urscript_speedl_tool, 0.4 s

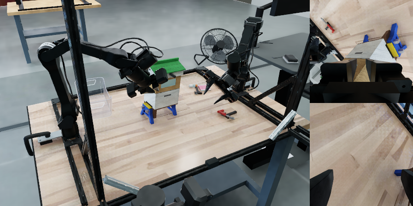R 251 590 1008, -68 48 -56, -72 -58 38, 59. L 1 538 981, 51 73 46, -85 51 13, 17. Camera 731, 0 52 85, 100 0 0

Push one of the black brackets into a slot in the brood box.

speedl(in_tool([-0.108, -0.130, -0.065, 1.13, -0.12, -0.95]), a=5) # right
rq_move(133) # right
speedl(in_tool([0.034, 0.177, 0.082, 0.30, -0.03, 1.21]), a=5) # left
rq_move(250) # left
